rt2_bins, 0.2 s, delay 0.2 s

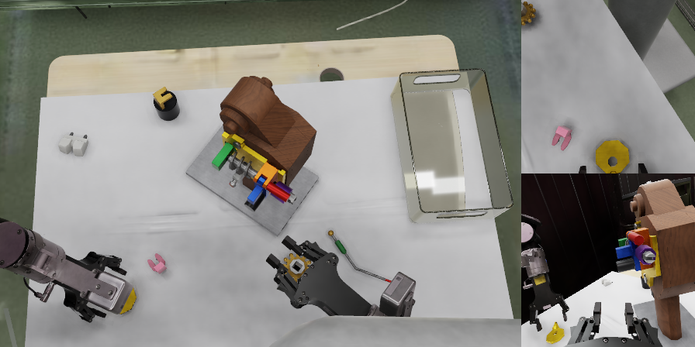R 257 26 184, 66 74 7, 74 -64 -23, 29. L 232 307 46, -17 -37 -91, -92 40 0, 65. Camera 112 64 964, 32 -1 -95, -3 -100 0

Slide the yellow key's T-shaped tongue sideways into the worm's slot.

0 128 128 128 128 128 128 150 127 126 124 128 128 128 16
